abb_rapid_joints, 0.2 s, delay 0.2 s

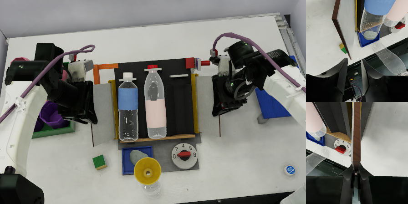R joints 15 100 86 -62 -20 9, 311 -160 153, 14 38 -92, 18 -92 -35, 5. L joints -7 102 96 -75 23 4, 314 206 185, 10 -39 -91, -24 -90 36, 30. Camera 5 46 888, 43 -3 -90, -10 -99 -2
T_ROB_R: MoveAbsJ [15.2,99.6,85.8,-62.2,-19.7,9.1], vmax, fine, tool0;
T_ROB_R: g_MoveTo 4.9;
T_ROB_L: MoveAbsJ [-6.9,101.7,95.8,-75.2,22.5,3.8], vmax, fine, tool0;
T_ROB_L: g_MoveTo 29.8;

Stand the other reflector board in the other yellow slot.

T_ROB_R: MoveAbsJ [15.2,99.7,85.8,-62.3,-19.7,9.0], vmax, fine, tool0;
T_ROB_R: g_MoveTo 30.2;
T_ROB_L: g_MoveTo 29.9;
